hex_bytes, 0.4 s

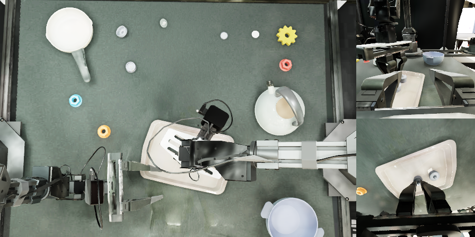R 49 820 0, 0 100 0, 86 0 -51, 7. L -24 761 -61, 100 -8 1, 1 0 -100, 51. Camera 856, 3 99 11, 100 -3 0

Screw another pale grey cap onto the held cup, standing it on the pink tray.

7FF7EC7E9800800800FFF800800800800800800000
